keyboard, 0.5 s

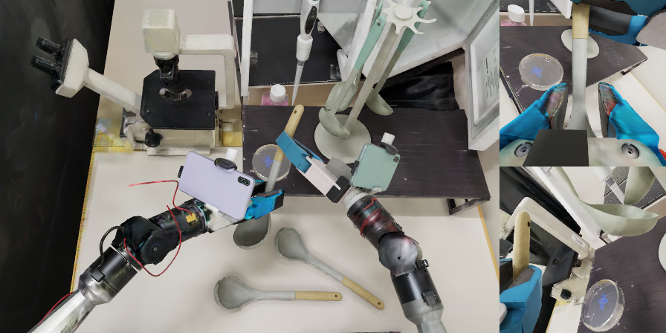R 97 711 396, -47 27 84, 70 69 17, 17. L 67 776 313, 68 51 53, 73 -40 -56, 38. Camera 1046, 3 90 43, 100 -3 0

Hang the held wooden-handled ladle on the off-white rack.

R> d4 r4 s1 i1 l1 x17 L> a33 r22 s29 k2 q1 z2
